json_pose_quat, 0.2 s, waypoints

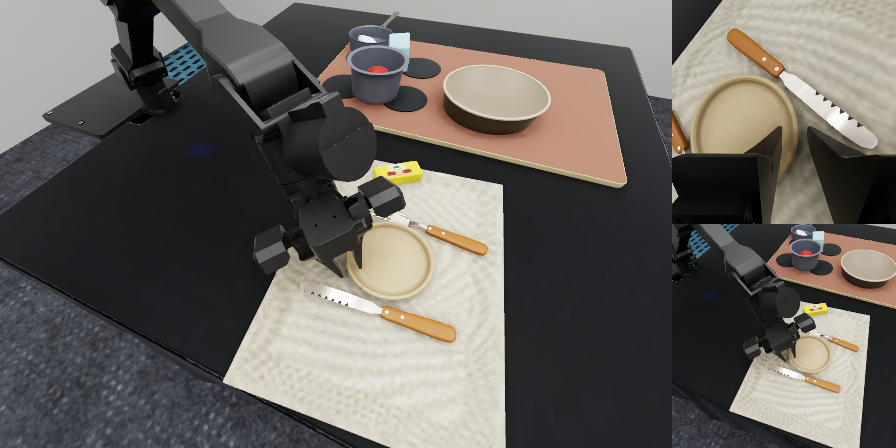R 557 -224 27, 47 -19 -86, -69 -69 -22, 23. Camera 621 -394 374, -25 53 -81, 92 40 -2
{"arm": {"position": [0.557, -0.224, 0.027], "rotation": [0.009, -0.881, 0.392, -0.264], "gripper": 0.023}}

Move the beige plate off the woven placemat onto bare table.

{"arm": {"position": [0.558, -0.224, 0.024], "rotation": [0.008, -0.880, 0.393, -0.265], "gripper": 0.024}}
